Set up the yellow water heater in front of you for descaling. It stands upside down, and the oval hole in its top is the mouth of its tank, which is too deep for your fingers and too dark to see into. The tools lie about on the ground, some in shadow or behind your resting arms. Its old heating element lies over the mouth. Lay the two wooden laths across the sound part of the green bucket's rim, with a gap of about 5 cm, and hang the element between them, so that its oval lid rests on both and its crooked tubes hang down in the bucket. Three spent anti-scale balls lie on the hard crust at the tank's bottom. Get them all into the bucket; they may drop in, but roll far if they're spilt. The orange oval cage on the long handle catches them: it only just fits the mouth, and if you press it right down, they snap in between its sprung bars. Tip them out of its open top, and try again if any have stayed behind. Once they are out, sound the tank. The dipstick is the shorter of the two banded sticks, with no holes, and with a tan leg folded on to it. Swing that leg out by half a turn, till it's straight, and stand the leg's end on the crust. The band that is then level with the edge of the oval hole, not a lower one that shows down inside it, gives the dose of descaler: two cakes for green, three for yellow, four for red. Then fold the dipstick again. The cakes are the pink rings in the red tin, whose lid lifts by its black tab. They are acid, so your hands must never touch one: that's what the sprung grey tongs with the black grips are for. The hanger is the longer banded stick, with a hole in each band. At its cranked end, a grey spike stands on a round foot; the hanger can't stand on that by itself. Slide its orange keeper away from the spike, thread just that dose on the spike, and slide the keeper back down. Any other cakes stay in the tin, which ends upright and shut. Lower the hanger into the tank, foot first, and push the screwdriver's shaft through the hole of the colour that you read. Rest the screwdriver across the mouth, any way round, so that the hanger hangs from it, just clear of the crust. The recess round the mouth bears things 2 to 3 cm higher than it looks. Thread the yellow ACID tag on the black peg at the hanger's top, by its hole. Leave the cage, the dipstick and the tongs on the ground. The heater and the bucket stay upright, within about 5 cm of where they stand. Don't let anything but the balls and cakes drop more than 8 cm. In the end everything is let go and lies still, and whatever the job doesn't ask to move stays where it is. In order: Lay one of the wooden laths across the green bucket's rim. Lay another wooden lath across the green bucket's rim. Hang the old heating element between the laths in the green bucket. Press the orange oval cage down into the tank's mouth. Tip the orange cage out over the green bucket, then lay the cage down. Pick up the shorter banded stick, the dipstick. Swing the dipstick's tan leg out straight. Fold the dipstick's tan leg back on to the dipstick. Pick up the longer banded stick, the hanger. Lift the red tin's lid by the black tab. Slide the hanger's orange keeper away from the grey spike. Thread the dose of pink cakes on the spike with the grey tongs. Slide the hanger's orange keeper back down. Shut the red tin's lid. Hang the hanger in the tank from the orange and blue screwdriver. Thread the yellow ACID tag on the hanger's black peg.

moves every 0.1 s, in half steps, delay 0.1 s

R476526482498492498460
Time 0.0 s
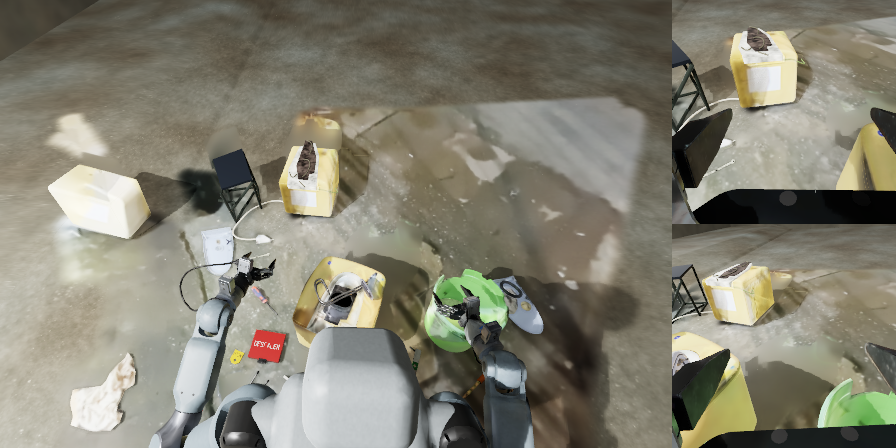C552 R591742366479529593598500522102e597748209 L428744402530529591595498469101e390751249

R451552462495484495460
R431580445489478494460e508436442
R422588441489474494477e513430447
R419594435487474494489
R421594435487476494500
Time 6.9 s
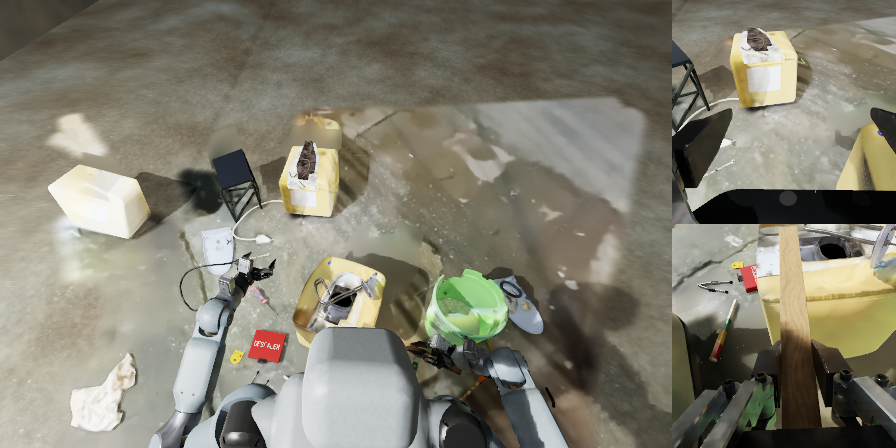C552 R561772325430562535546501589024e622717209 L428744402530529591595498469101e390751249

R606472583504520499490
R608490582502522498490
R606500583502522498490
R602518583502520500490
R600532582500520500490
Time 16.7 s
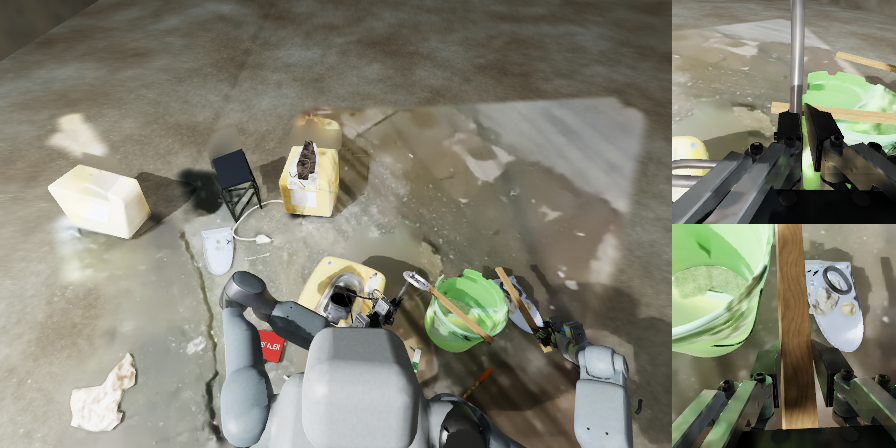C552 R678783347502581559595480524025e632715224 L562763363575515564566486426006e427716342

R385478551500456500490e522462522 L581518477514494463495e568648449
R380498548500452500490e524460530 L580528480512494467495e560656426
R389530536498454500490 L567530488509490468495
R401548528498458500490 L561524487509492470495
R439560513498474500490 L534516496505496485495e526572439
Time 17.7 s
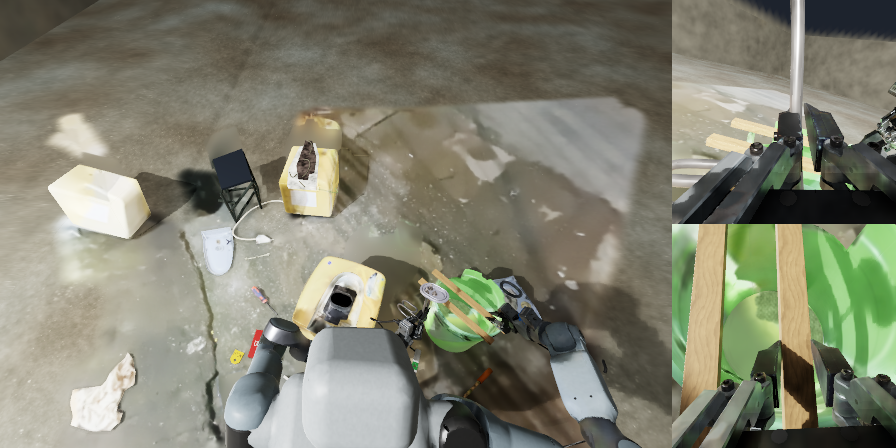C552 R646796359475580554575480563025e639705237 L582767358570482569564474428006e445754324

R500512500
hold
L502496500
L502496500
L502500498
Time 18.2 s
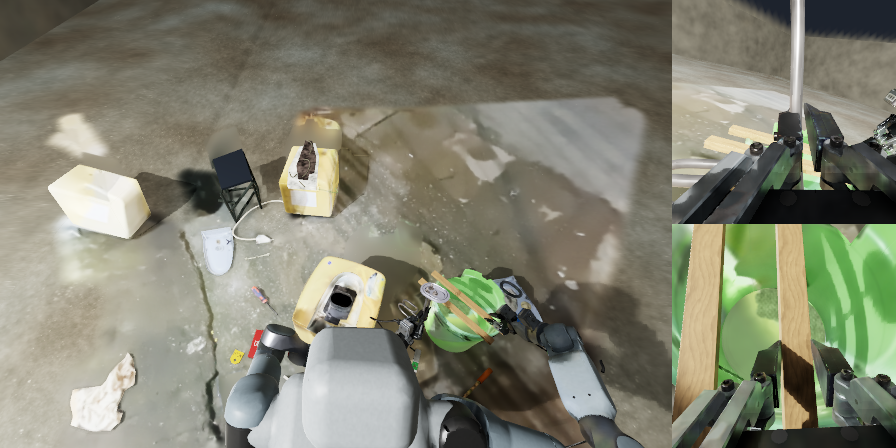C552 R646798359475580554575481563025e640704238 L582767358570482569564474428006e443757320

hold
hold
hold
hold
hold
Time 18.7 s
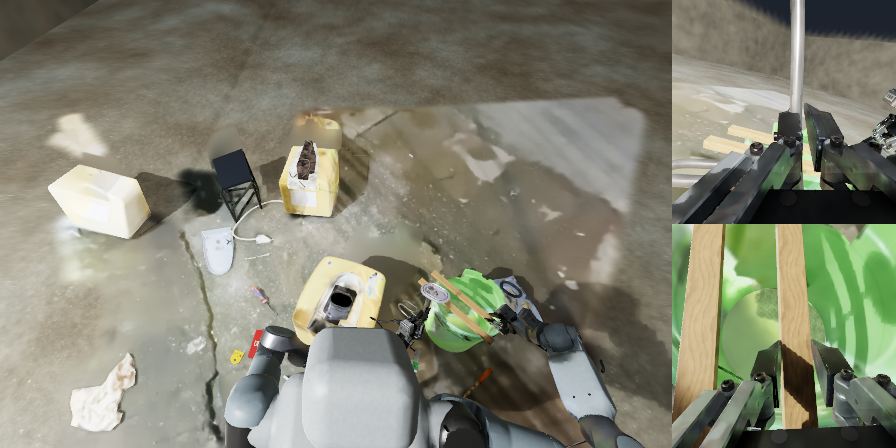C552 R646798359475580554575481563025e640704238 L582767358570482569564474428006e443758319

hold
R500500500500500500516
R500500500500500500516
R500500500500500500513
hold
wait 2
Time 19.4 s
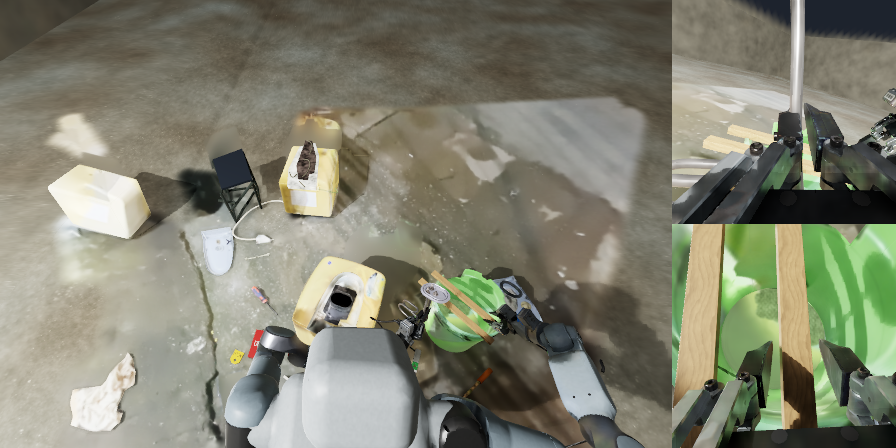C552 R646798359475580554575480563039e639704237 L582767358570482569564474428006e443758319

hold
R496468499
R493434497500502502500
R473402495504500511540
R457394487507500519540
R446392481508500523540
R437394477507500527532
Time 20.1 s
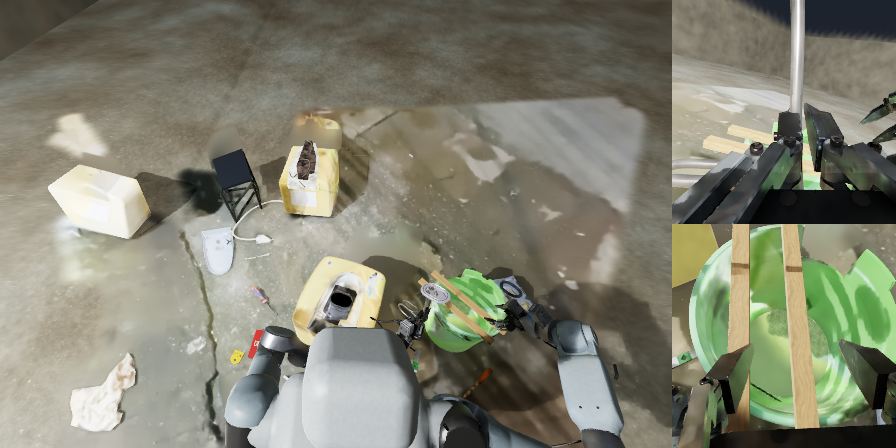C552 R640779357468577556577487562074e636709230 L582767358570482569564474428006e443758319

R431396476507500525521
R426402472506500523510
R418406472506500523500
R416408470506500523500
R411412469506498523500
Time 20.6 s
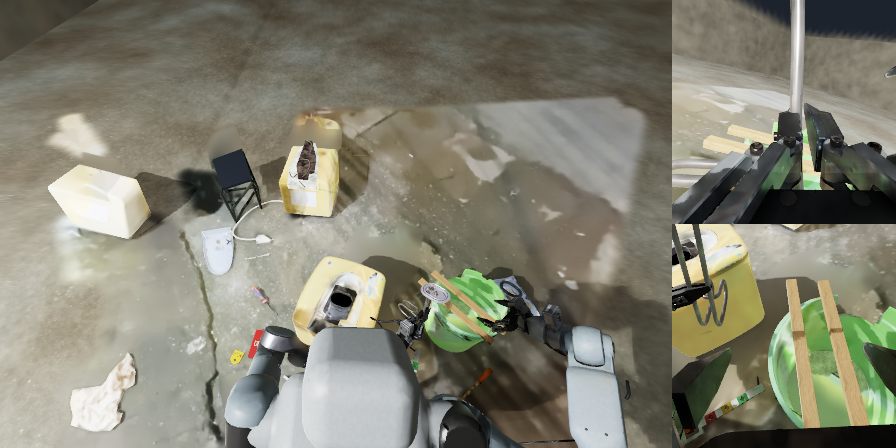C552 R622753350452564560579503561100e630715220 L582767358570482569564474428006e443758319

R409414469508498521500e476492458
R404420474506500523500e478484457
R404434474504500522500
R414470497503498516500
R427496523504498509500e506484501
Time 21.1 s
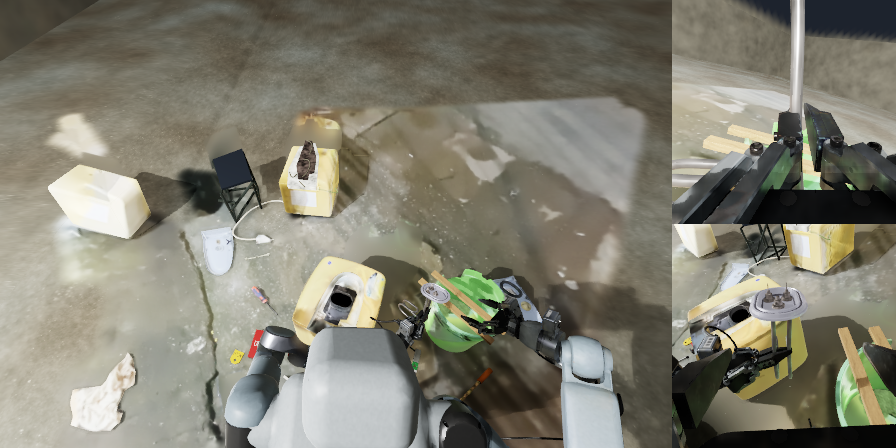C552 R599734344440549563578517561100e624716211 L582767358570482569564474428006e443758319

R442518531e520464509
R454532526
R474522513
R488508500e507488503
Re502490500
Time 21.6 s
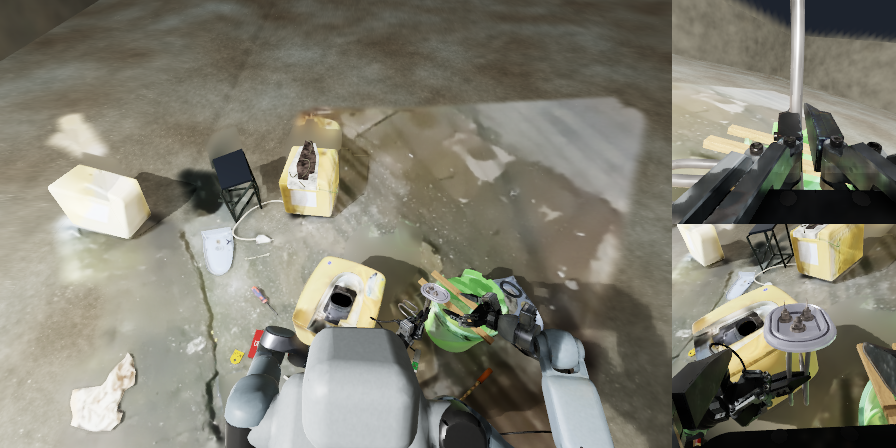C552 R588737350438546563577519561100e627713213 L582767358570482569564474428006e443758319

hold
hold
hold
R485512519
R470526540498498498500
R461530542496496499500e537462548
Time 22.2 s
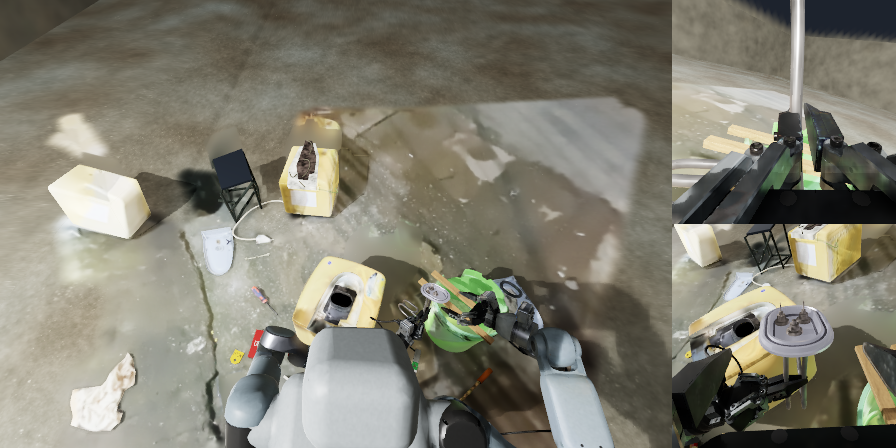C552 R587738353438547563577518561100e628711215 L582767358570482569564474428006e443758319

R466528538e535456547
R474530527
R479526520498498500500
R479520518
R481518520
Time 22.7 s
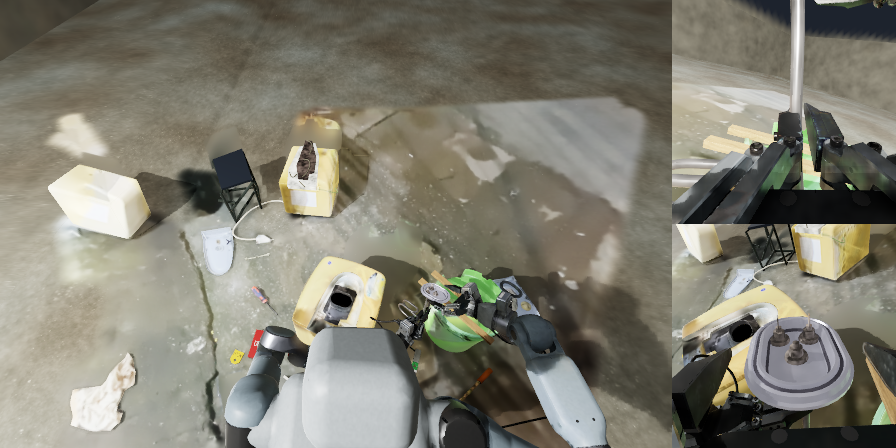C552 R579744362438548562576519562100e635704225 L582767358570482569564474428006e443758319

R488510510498500500460e509484517
R496504503498500500460e505486507
R502502500500500500460
R502502500500500500460
R502502500500500500460
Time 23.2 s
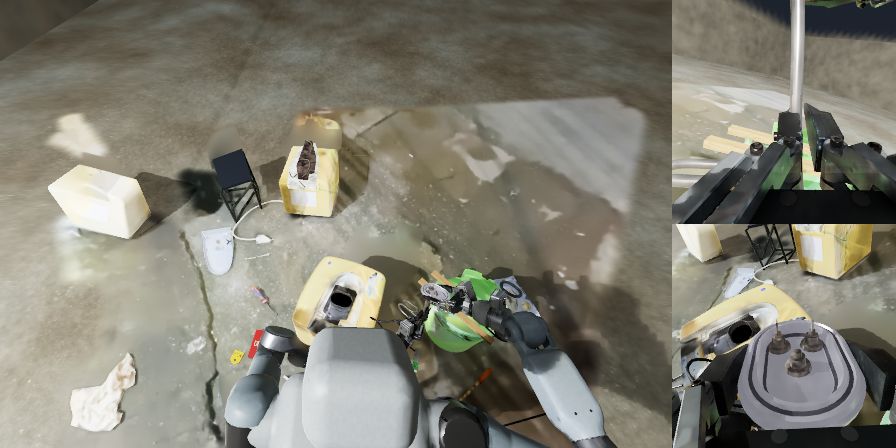C552 R577746363437548561576519562074e637702228 L582767358570482569564474428006e443758319

R502500500500500500460
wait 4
L498500500500500500529
L498500500500500500529
L500502500500500502522
R494496501 L500504502500500502506
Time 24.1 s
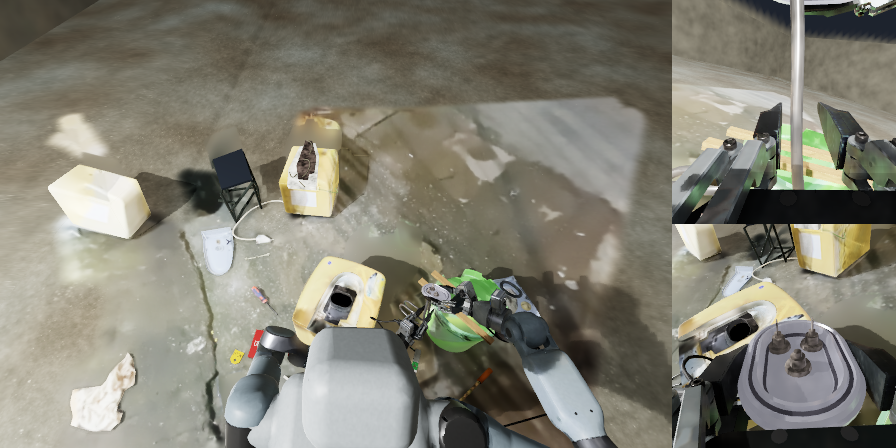C552 R578747363438549561576519562074e637702228 L583766358570481569564474427033e443758319

R496496501
R496496501
hold
R533492500504500497490 L476508478
R569488500505500495490 L454514457
R598486505507502493490 L452518448e448530446
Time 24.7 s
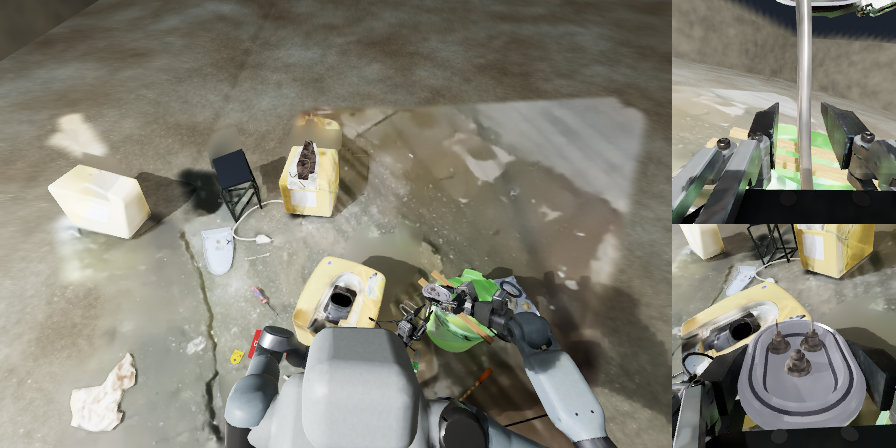C552 R580746362437548561575518564074e636702227 L580767356570481568564475427033e440758318

R605486506509502492490 L457516455e450534438
R602486504507502495490 L438506485495502505526
R600488503505502493490 L421492510494506513526
R602488504507504493490 L399476528495508519518
R600486505507502493490 L393466525495510519505e363426496
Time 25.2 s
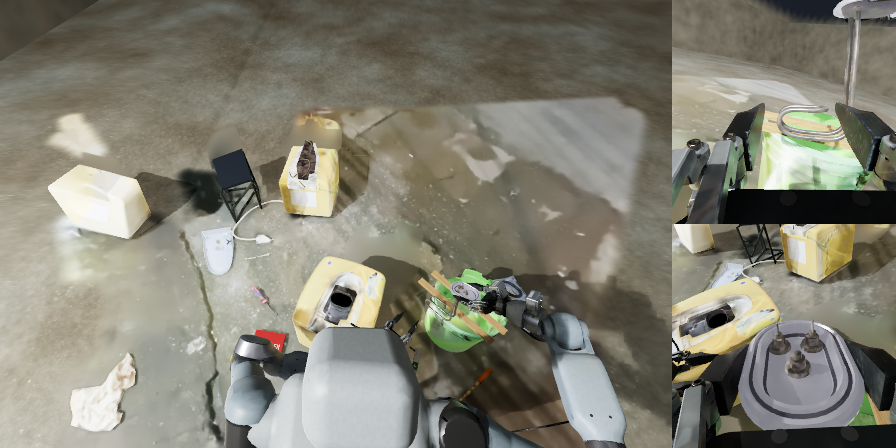C552 R606742363440548564576508565074e636702226 L560770352574491566564478426059e417753311

R602490502507502493490 L388466524496510521500e362418478
R602490504507502495490 L387468526494508521500
R592494504505504495490 L388464530496508521500
R580494504505504495490 L388464530498510521500
R545494502 L388466530498508521500e401392434
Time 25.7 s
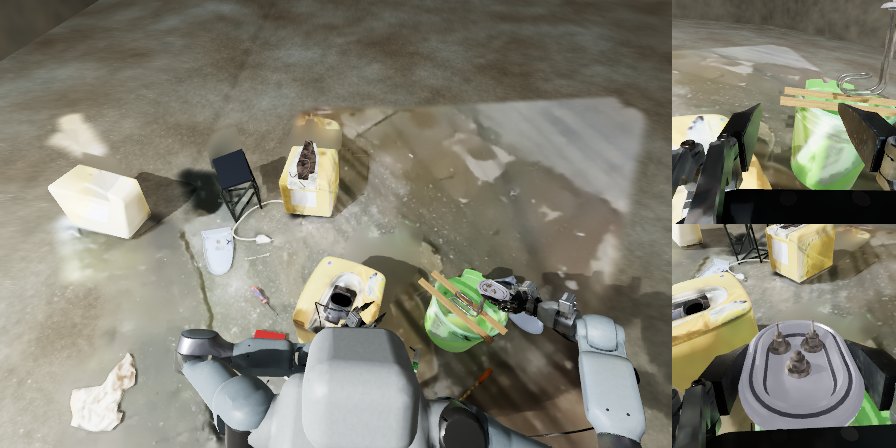C552 R626740363442547566576501565074e637702229 L533766358580510560561486422059e387731307

R519496503 L386468530496506523500e415398422
R502496502 L386470530496508523500
R502496502 L386466534498508523500
R502496502 L387470536498506523500
L388472534498506523500
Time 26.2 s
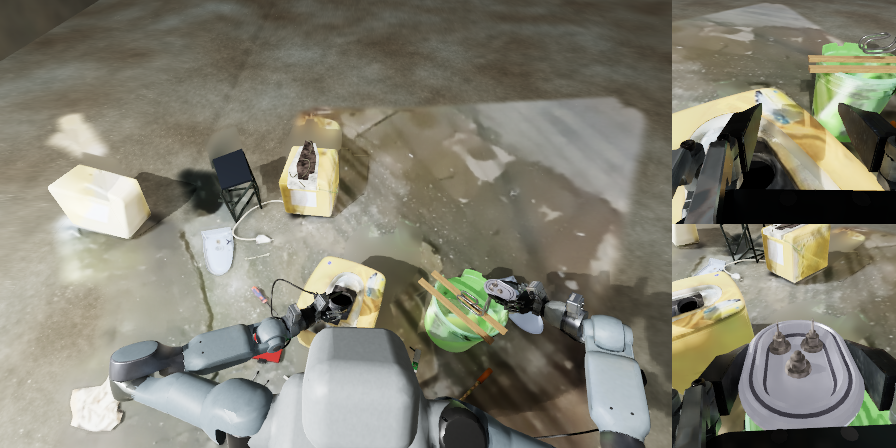C552 R630740363443547567576500565074e637701230 L503761365580530552556494417059e368705288

L410478530499504518500
L428482529500500514500
L464490515501500506500
L487494508
hold
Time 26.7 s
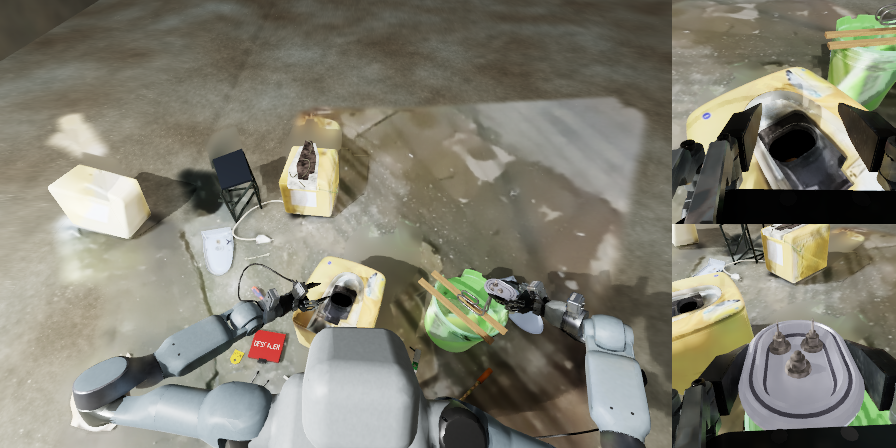C552 R630740363443547567576500565074e637703230 L486757370577540550554500416059e364695276

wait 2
Re496528503
Re491558506
R498498502e488572510
R497498505e488566514
R496506501
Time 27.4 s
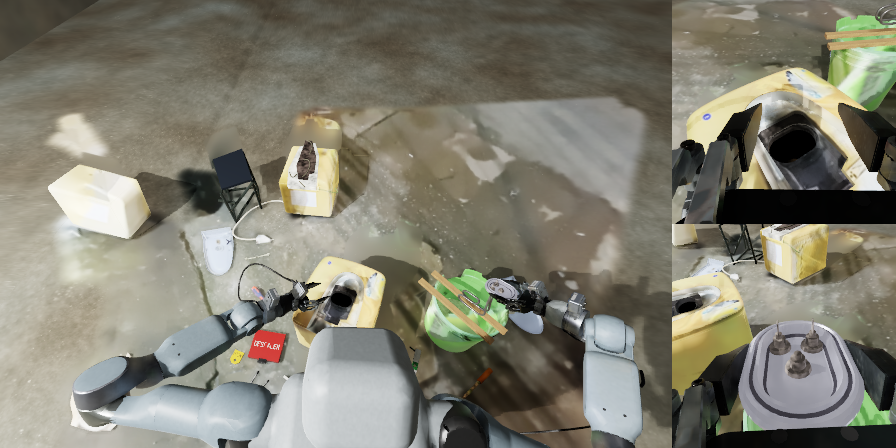C552 R631738364443546568577499564074e636710231 L486757370577540550554500416059e364695276

R495516497
R497516496
R498510498
R498504498
hold
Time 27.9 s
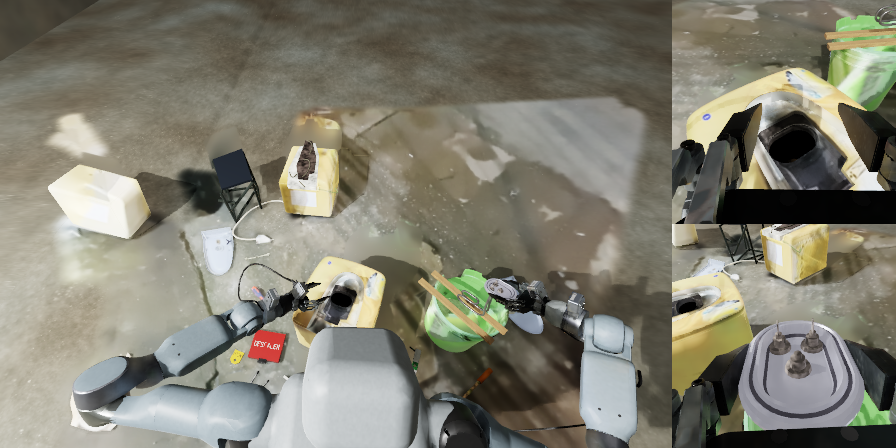C552 R631740364443547568577500564074e635714231 L486757370577540550554500416059e364695276

hold
hold
hold
hold
hold
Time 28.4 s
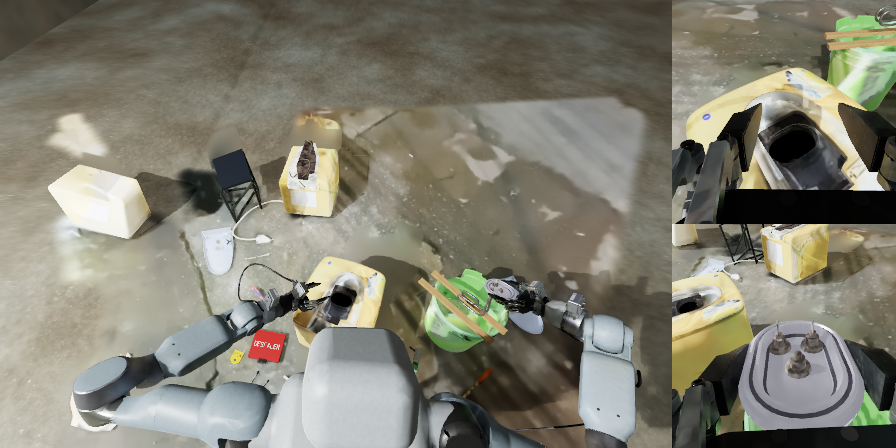C552 R630740363443547567576500564074e635715232 L486757370577540550554500416059e364695276

R500524500498500498490
R500546502496500499490
R502568502
R504578501
R504592499
R504602499e503494506
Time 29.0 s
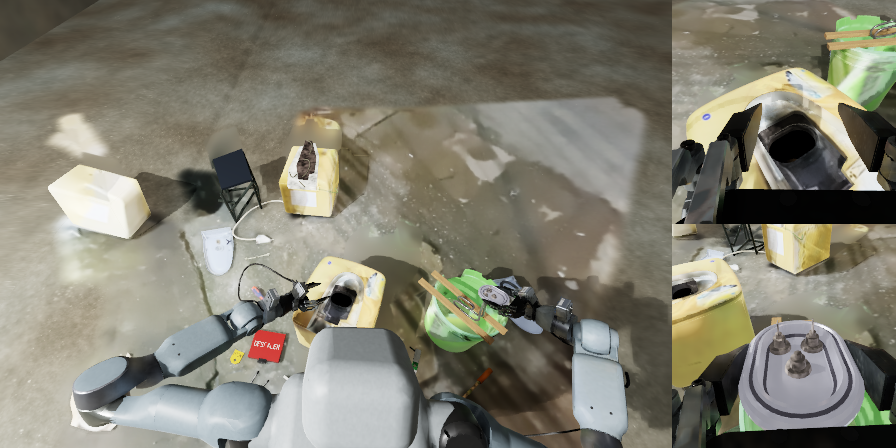C552 R630754364443548566576500565074e635715232 L486757370577540550554500416059e364695276

R506606499498502502490e506494511
R506608497498502502490
R506606499
R506602501500502502490
R504578501
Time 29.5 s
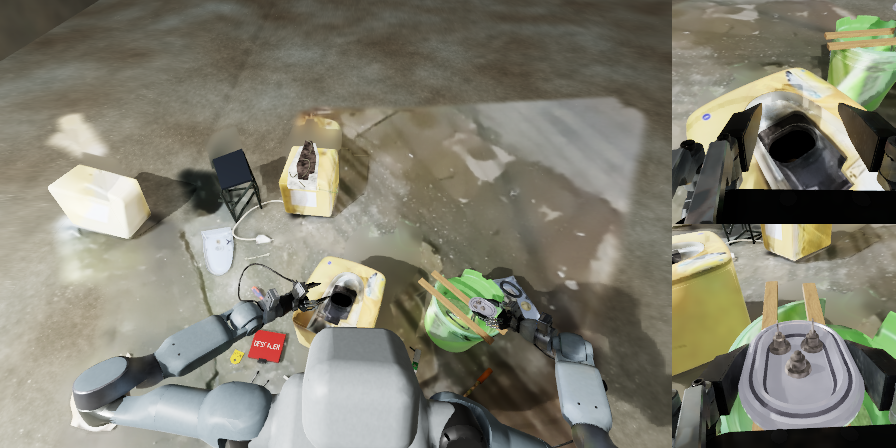C552 R630780364443547567576501565074e636716236 L486757370577540550554500416059e364695276

R506556501
R505536503
R505530503
R504528501
R504528501
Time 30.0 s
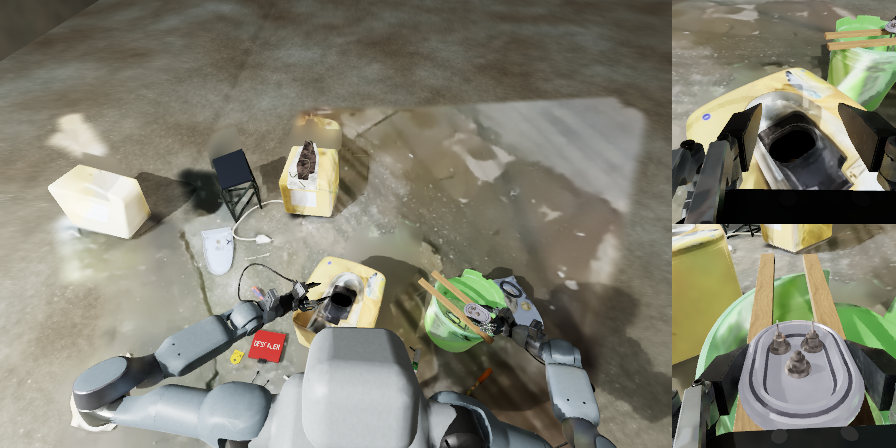C552 R630792364443547567576502564074e636720240 L486757370577540550554500416059e364695276

R504516501
R504504501
R504498501
hold
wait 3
R500500500502500500518
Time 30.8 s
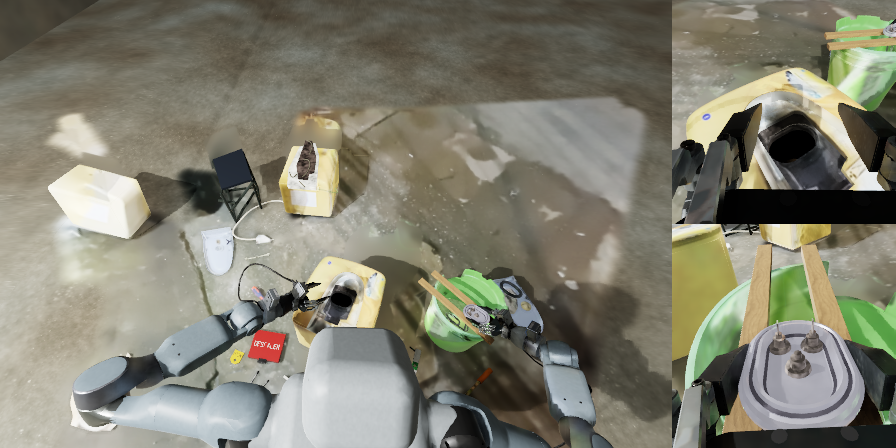C552 R631795364443547567577501564074e635722241 L486757370577540550554500416059e364695276

R500500500502500500518
R500502500500500500516
R499506496498500500506
R499506496
R499506496
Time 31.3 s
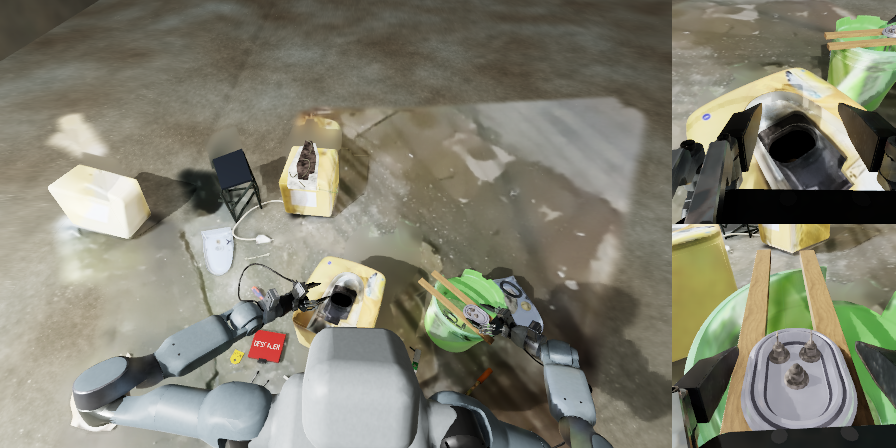C552 R631794364443546568577500564091e635722241 L486757370577540550554500416060e364695276

R499506496
R500504498
R508466488
R518430476
R520420478
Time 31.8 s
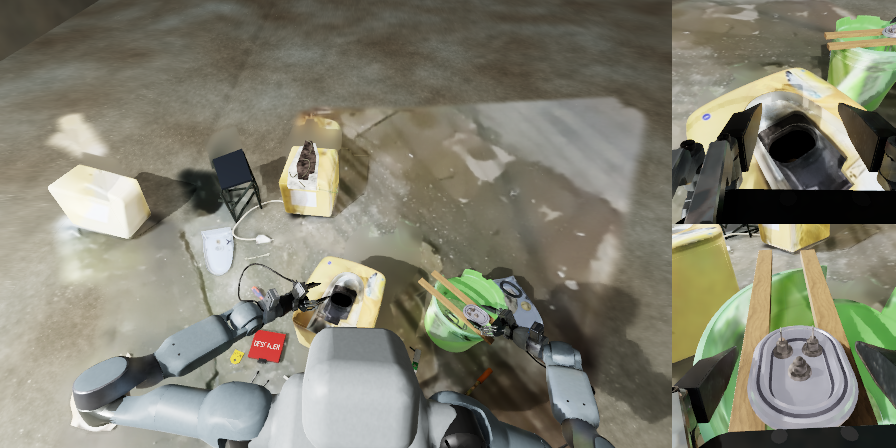C552 R632791362443546568577501564091e636720239 L486757370577540550554500416059e364695276

R515430479
R515442479500502500460
R519446478498506500460
R519456472496512501465
R521462470494516499484
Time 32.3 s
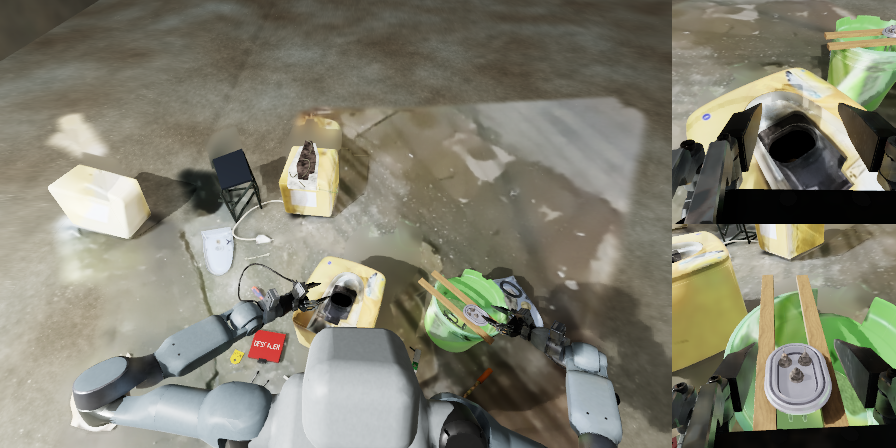C552 R637775356445548569579503561057e634714229 L486757370577540550554500416060e364695276

R525480459490526500494
R530494452488532500500
R529510446488534502500
R529516448488534502500
R525526449486532502500
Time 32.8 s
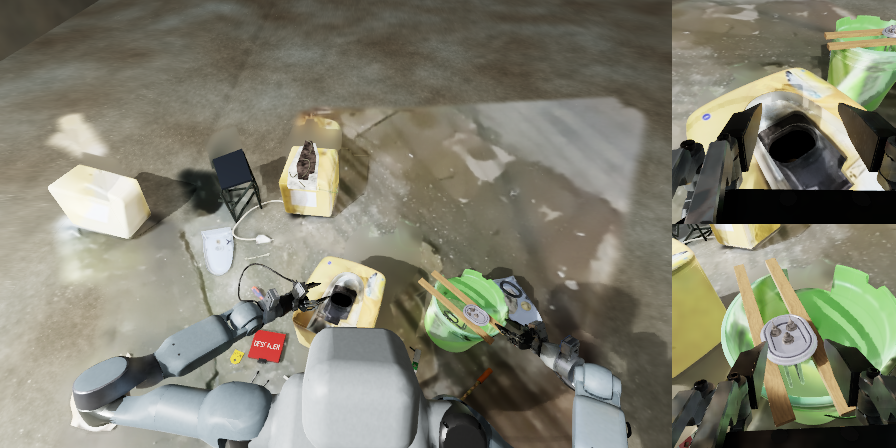C552 R646775344464555576593510537047e625717213 L486757370577540550554500416059e364695276

R524532451486532502500
R522538453484534501500
R521544456484534503500
R513546461486532502500
R512554463486532502500e473496472
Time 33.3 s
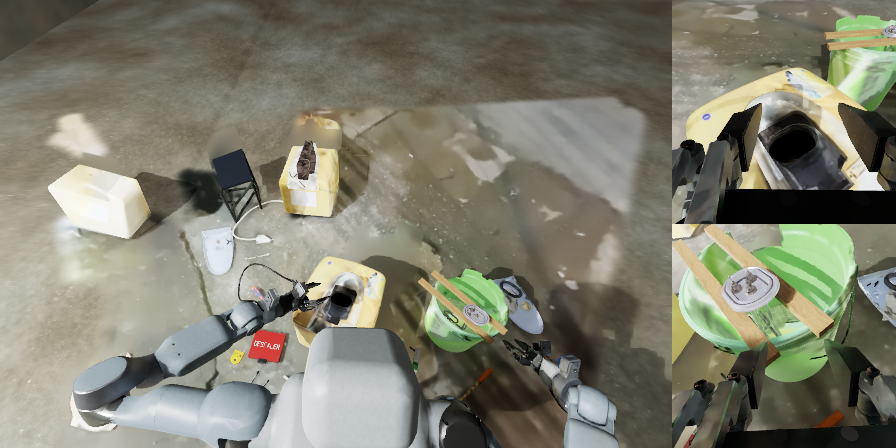C552 R654786331488566574599514504047e614719201 L486757370577540550554500416059e364695276

R505558471486532502500e480492479
R505566469484532501500
R498560476486530502500
R496550489490526502500e496502499
R495542497492522501500e509492503
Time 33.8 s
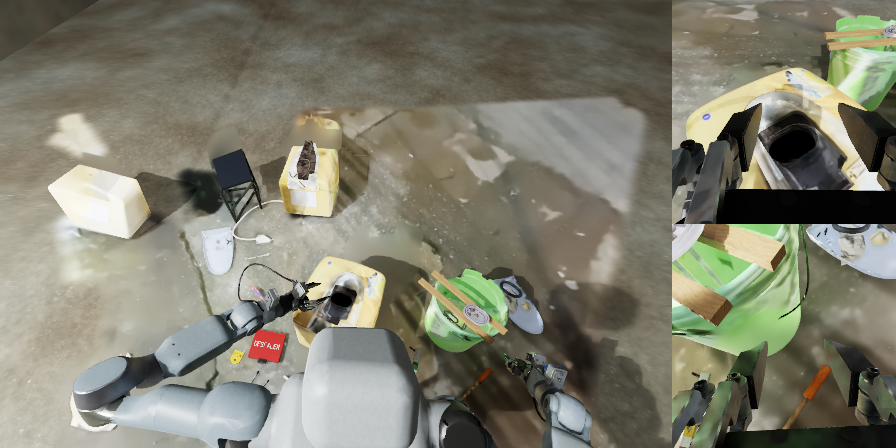C552 R657801323509575566595514471047e608722197 L486757370577540550554500416060e364695276

R496550487488520500500
R494550489488522502500
R493546497492522501500e508510513
R494544503494522501500e519500517
R493550495490520500500
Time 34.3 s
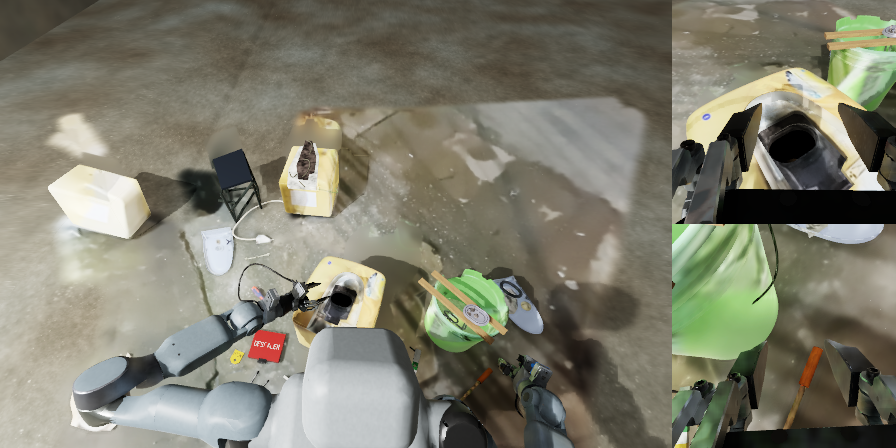C552 R658814320521581555586511450047e608725199 L486757370577540550554500416060e364695276

R493550497490522502500
R492548501490524502500e515520528
R494550503490524502500e526512532
R496552499490522500500
R496558499490526500500
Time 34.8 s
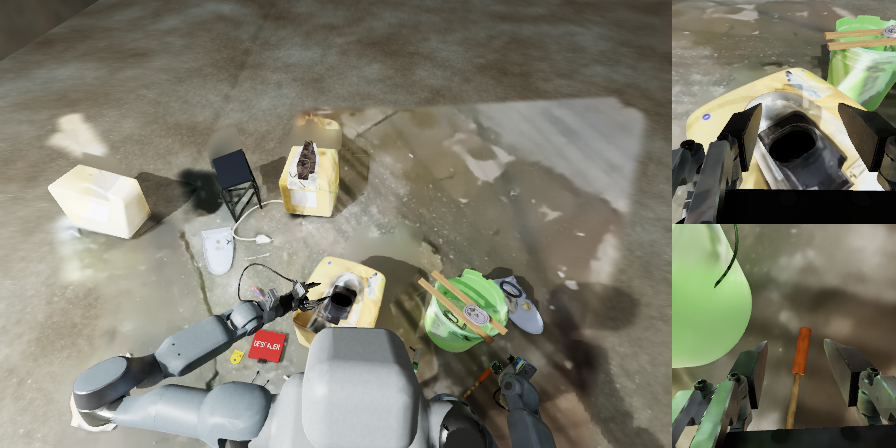C552 R657827318532586541573505432047e612730205 L486757370577540550554500416060e364695276

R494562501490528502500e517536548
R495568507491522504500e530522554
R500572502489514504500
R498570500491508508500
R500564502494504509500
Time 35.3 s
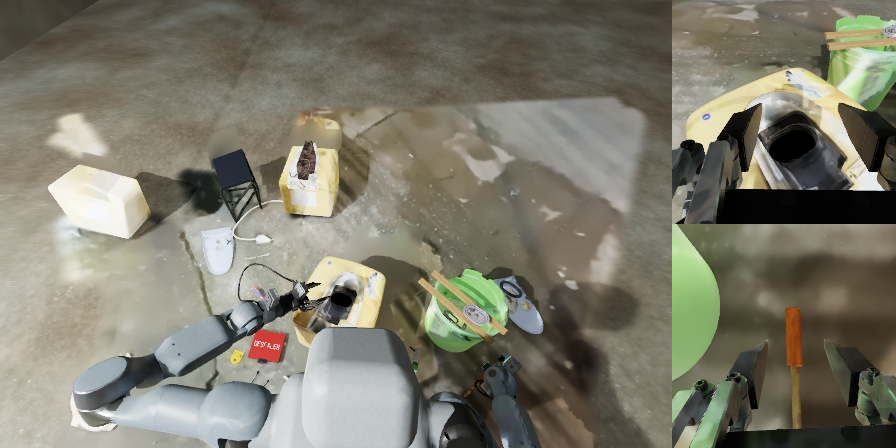C552 R657844317536590526559500419047e614739215 L486757370577540550554500416060e364695276

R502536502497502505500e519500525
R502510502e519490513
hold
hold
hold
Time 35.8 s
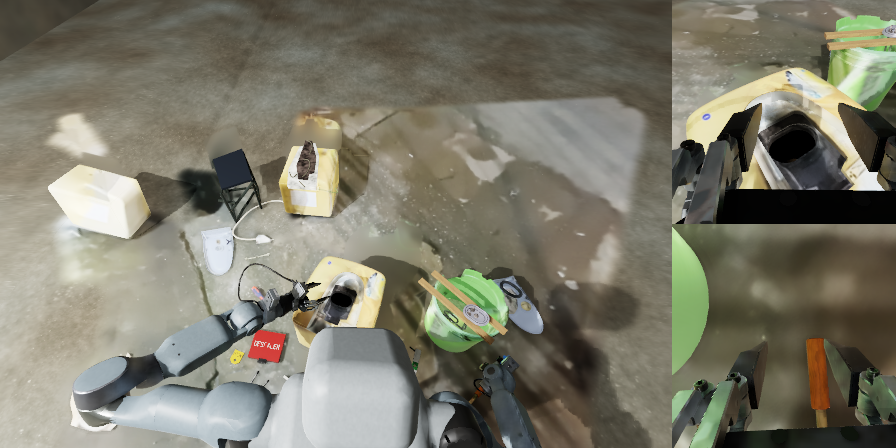C552 R657850317534591523558500418047e616740220 L486757370577540550554500416060e364695276

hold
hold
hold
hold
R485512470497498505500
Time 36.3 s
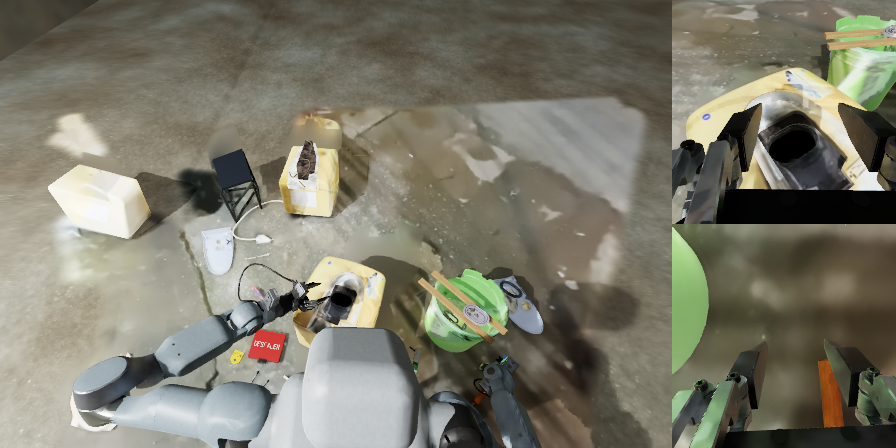C552 R657850317534591523558500418047e616739219 L486757370577540550554500416060e364695276

R469526439494498509500
R463534415490498512500
R460534414490498512500e507462470
R472544434490500512500e515474493
R479556451488498512500
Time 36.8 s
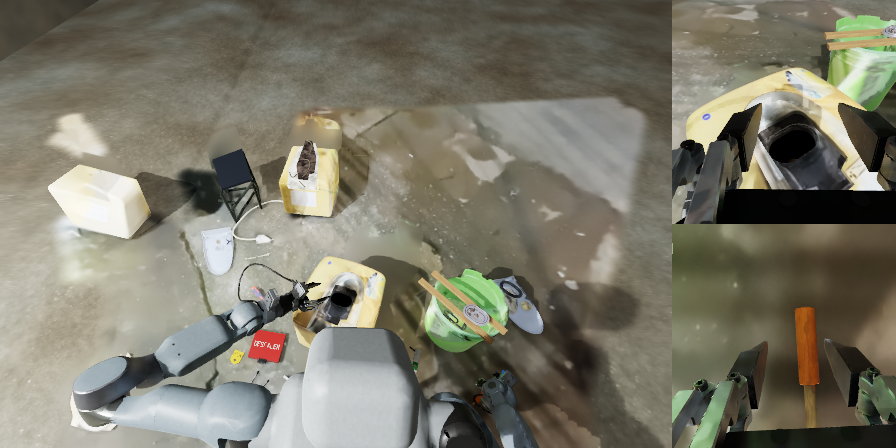C552 R648858300524596517559500419047e616735214 L486757370577540550554500416060e364695276

R493554475491500508500
R501544494495500505500
R503538504e513508528
R504534501498500502500e515504528
R504520497498500500460
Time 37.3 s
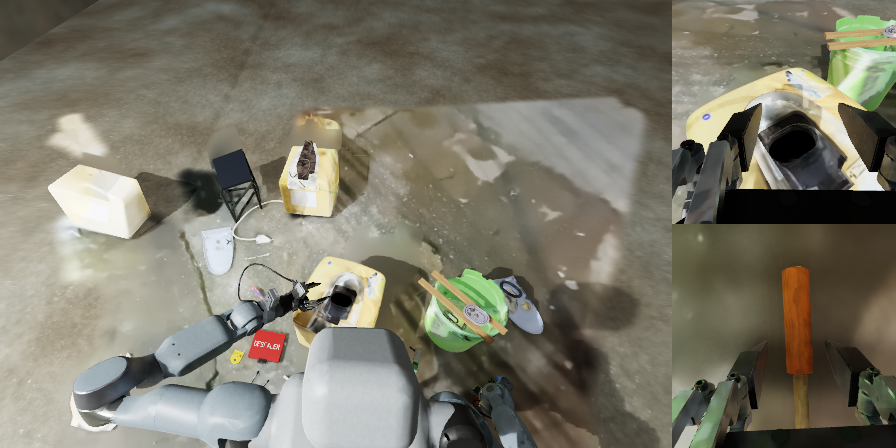C552 R646869297519597513559500420047e618736218 L486757370577540550554500416060e364695276

R502506500500500500460
R502500502500500500465
R502500502500500500479
R502500502500500500479
R502500502500500500479
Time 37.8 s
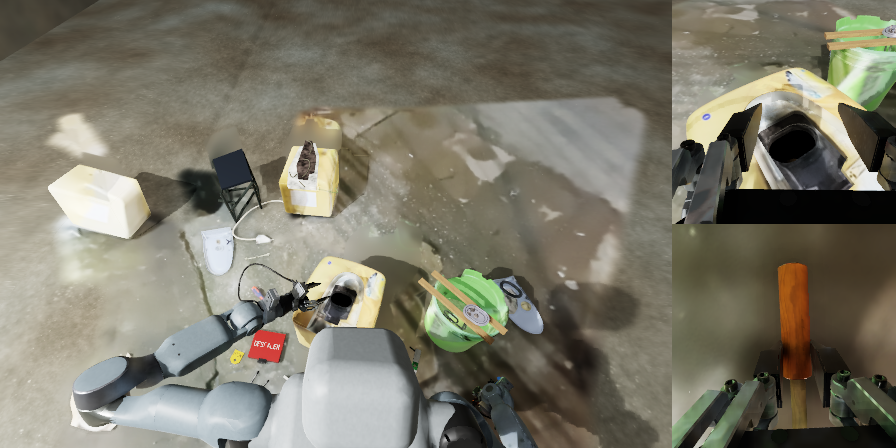C552 R646870297518597513559499420022e619736220 L486757370577540550554500416060e364695276

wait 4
R510478508
R521456515
R530432523
R530422523e540438507
R525404524508496499490e541414493
R522392520516492497490
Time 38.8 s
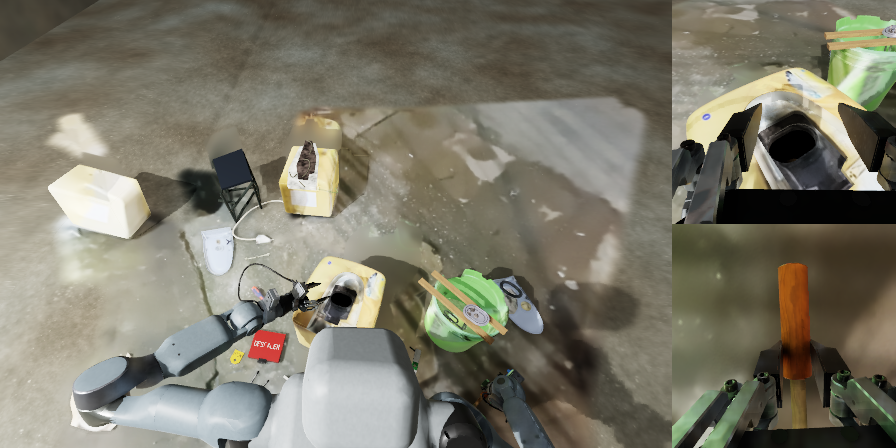C552 R653853302519597515560501420022e624725217 L486757370577540550554500416060e364695276

R501378516524488498490
R493364518532486496490
R478360524534482496490e465414419
R472360525534482496490e458420426
R461364531534480496490
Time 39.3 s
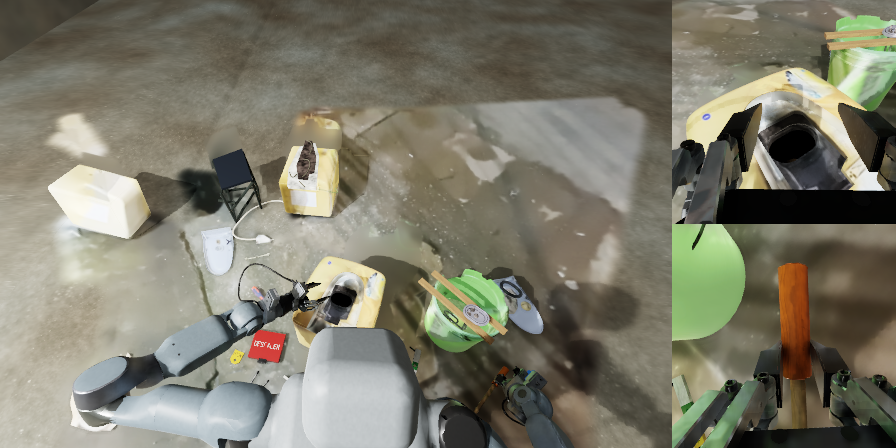C552 R651824308517590541569519430022e621707204 L486757370577540550554500416060e364695276

R455368532534478496490
R445372542536476496490
R441374545536478496490
R433380546536478496490e455470465
R430382551536476496490e463480472
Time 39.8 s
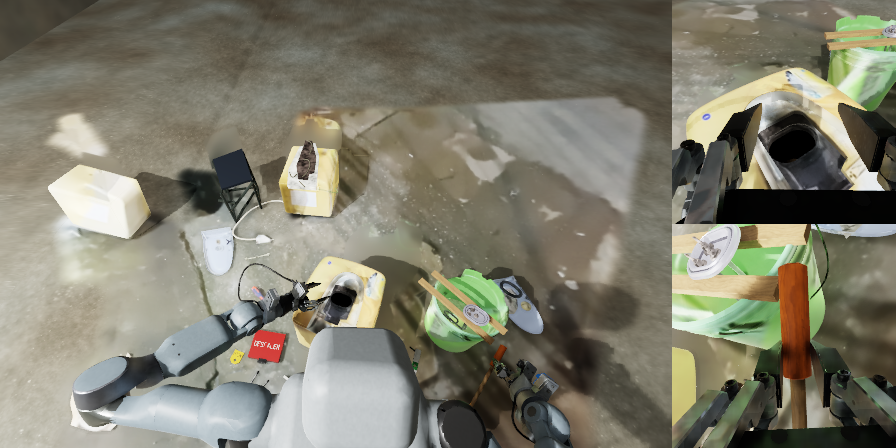C552 R638791319508571570582535455022e608697189 L486757370577540550554500416060e364695276

R424390552534474496490
R425390556536476496490
R421392559536476498490
R419394561538476499490
R418396563538478499490
